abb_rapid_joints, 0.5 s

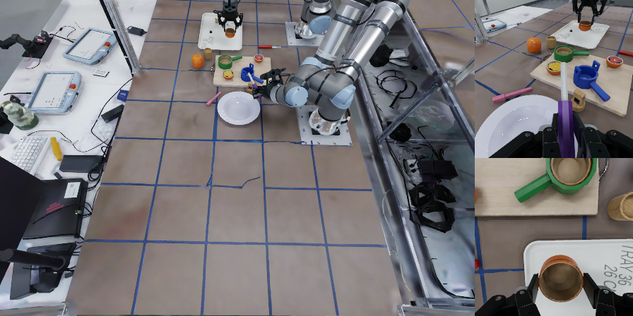R joints 94 -81 113 -124 -91 -85, 491 -206 122, 1 -2 -100, 100 -1 1, 58. L joints -37 -61 -150 -85 42 -236, 351 287 158, 41 -70 -58, -86 -51 -1, 19. Camera 462 1122 1000, -2 -48 -88, -100 -1 3
T_ROB_R: MoveAbsJ [94.2,-80.8,113.2,-124.2,-90.6,-84.5], vmax, fine, tool0;
T_ROB_R: g_MoveTo 57.7;
T_ROB_L: MoveAbsJ [-37.2,-61.4,-149.6,-85.3,41.7,-235.6], vmax, fine, tool0;
T_ROB_L: g_MoveTo 18.6;

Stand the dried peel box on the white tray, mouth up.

T_ROB_R: MoveAbsJ [78.6,-70.9,109.4,-125.2,-87.5,-99.7], vmax, fine, tool0;
T_ROB_R: g_MoveTo 56.9;
T_ROB_L: g_MoveTo 0.5;
